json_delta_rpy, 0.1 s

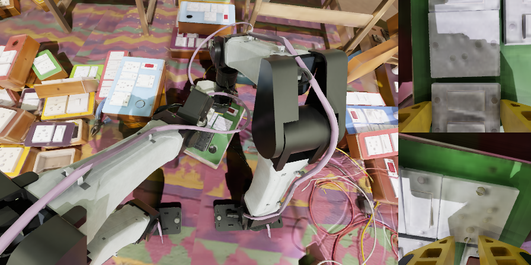R 361 -95 62, -2 -1 -100, 95 -31 -2, 20. L 256 -6 58, 35 -20 -91, -49 -87 0, 57. Camera 40 8 564, 41 -4 -91, -5 -100 2

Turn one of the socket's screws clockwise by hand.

{"right": {"position": {"x": 2.1, "y": -0.6, "z": -0.1}, "rotation": {"roll": -0.4, "pitch": -0.1, "yaw": -0.2}, "grip": 0.01}, "left": {"position": {"x": -0.3, "y": 0.0, "z": 0.0}, "grip": 0.17}}
